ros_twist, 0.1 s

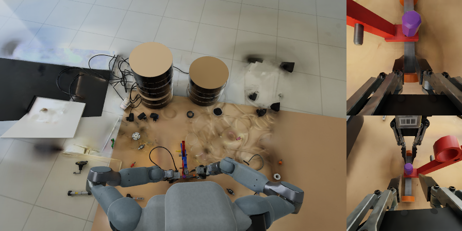R 227 -74 98, -6 70 -71, 100 8 0, 33. L 223 13 17, 0 -51 -86, -100 0 0, 18. Camera 66 52 1517, 40 -2 -92, -5 -100 0

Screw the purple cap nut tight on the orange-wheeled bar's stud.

right_twist: {linear: {x: 0.001, y: 0.026, z: -0.025}, angular: {x: 0.00, y: 0.00, z: 0.00}}
right_gripper: {position: 0.034}
left_twist: {linear: {x: 0.000, y: 0.000, z: 0.000}, angular: {x: 0.00, y: 0.00, z: 0.00}}
left_gripper: {position: 0.000}
